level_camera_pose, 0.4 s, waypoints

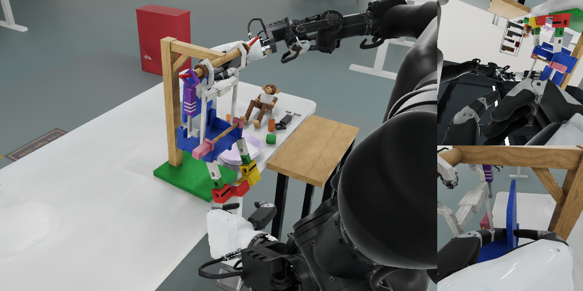R -16 406 914, -47 34 -81, -87 -2 49, 7, tips -4 116 200, -6 147 204, -16 119 142, -33 122 143, -50 129 144. L 53 476 536, 30 5 95, -92 29 27, 29, tips 40 106 199, 44 159 203, 41 120 137, 59 124 134, 77 131 132. Camera 686, 1 55 84, 100 -1 0
R496602479453534419413498549007t500500500i500500500m500500500r500500500l500500500 L513619384530505595408529527029t500500500i500500500m500500500r500500500l500500500

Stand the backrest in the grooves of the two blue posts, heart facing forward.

R496603479452535420414498551000 L513619384530505595408530527036t500501500
